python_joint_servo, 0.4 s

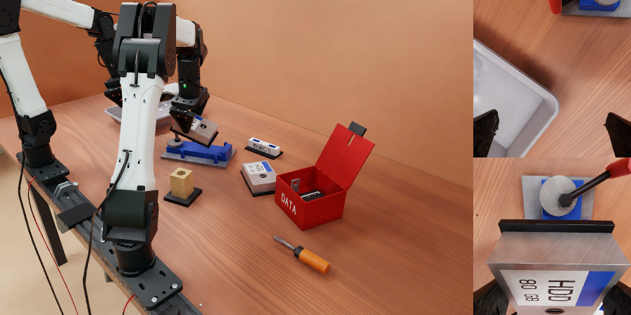R joints 39 123 106 -64 -4 -80, 351 41 123, 8 15 -98, 87 47 15, 74. L joints 8 85 62 -54 11 66, 300 265 140, 25 -15 -96, -83 -55 -13, 90. Camera -183 -695 521, 60 62 -50, 72 -70 0
right.servo_j([0.672, 2.139, 1.857, -1.124, -0.072, -1.404])
right.gripper.move(0.074)
left.servo_j([0.144, 1.487, 1.077, -0.937, 0.197, 1.152])
left.gripper.move(0.090)

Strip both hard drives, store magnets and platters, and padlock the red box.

right.servo_j([0.756, 2.457, 2.282, -1.410, 0.227, -1.313])
right.gripper.move(0.032)
left.servo_j([0.115, 1.521, 1.104, -0.955, -0.003, 1.055])
left.gripper.move(0.091)
